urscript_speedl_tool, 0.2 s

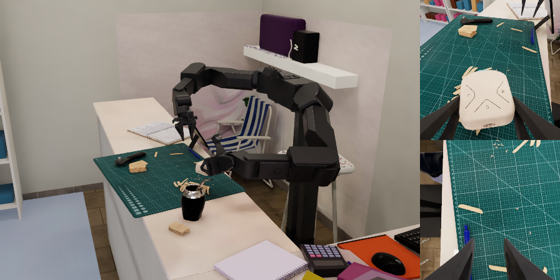R -100 664 1847, 15 88 -45, -94 -1 -34, 36. L -3 662 1530, -58 44 69, 77 0 64, 61. Camera 772, 0 34 94, 100 0 0

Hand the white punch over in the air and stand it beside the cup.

speedl(in_tool([-0.030, -0.030, 0.023, 0.00, -0.39, -0.02]), a=5) # right
rq_move(163) # right
speedl(in_tool([-0.057, -0.029, -0.095, 0.18, 0.03, -0.07]), a=5) # left
rq_move(126) # left
